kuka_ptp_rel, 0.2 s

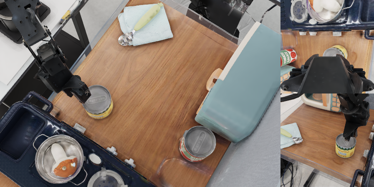R joints -20 -11 39 5 35 64, 277 -93 132, 43 -10 -90, -90 -6 -42, 36. Camera 503 -186 796, -18 24 -95, 80 59 0

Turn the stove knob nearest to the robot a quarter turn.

END
